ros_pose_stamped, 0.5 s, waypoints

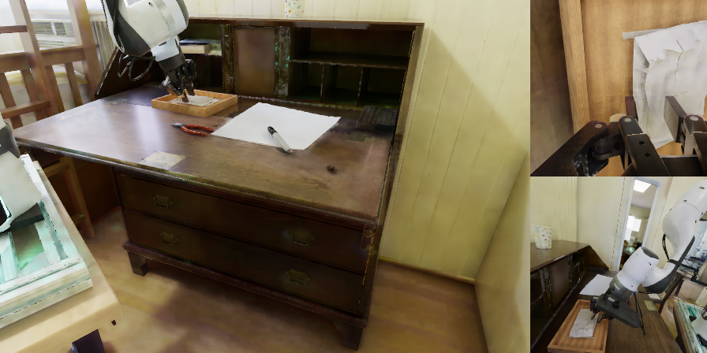R 525 259 41, 39 15 -91, 85 33 42, 26. Camera 42 -672 302, 58 67 -47, 76 -65 1
pose: {position: {x: 0.5255, y: 0.2594, z: 0.0412}, orientation: {x: 0.551, y: 0.807, z: 0.176, w: 0.120}}
gripper: {position: 0.0257}

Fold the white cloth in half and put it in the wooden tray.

pose: {position: {x: 0.5292, y: 0.2612, z: 0.0724}, orientation: {x: 0.556, y: 0.813, z: 0.145, w: 0.094}}
gripper: {position: 0.0252}
